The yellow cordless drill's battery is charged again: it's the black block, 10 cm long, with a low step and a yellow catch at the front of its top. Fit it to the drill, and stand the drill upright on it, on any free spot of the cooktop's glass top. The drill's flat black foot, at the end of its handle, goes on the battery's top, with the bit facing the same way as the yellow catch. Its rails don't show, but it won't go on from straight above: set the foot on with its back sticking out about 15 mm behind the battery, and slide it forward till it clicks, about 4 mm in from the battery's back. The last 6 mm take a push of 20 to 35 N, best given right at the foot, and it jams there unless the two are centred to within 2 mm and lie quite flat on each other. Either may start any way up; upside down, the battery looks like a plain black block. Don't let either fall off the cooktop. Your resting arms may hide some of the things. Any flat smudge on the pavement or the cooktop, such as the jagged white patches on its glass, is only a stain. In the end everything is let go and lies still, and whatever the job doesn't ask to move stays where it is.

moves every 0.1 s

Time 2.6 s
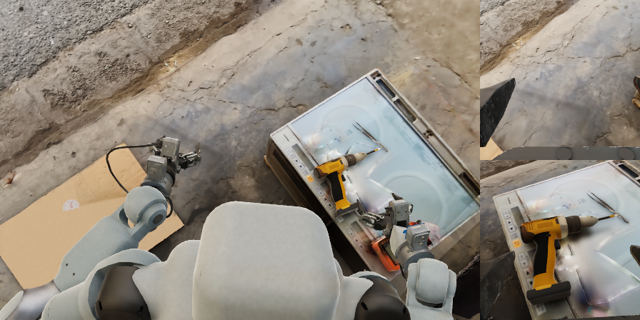C570 R598774329485558580598500518102e589724181 L464772370517557580598499480101e389736243

R491508500500492498500
R481516500499484495500
R480523497497482494500
R480523497498482495500
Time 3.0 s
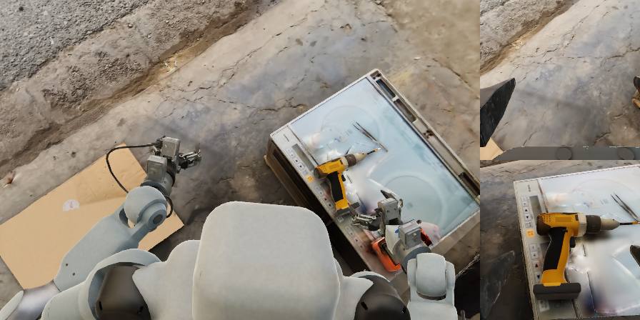C570 R592778329474560576593494536102e596722183 L464772370517557580598499480101e389736243

R479524497498482495500
R478525498497482495500e537491519
R475525499498482495500e537494522
R474526498498482494500
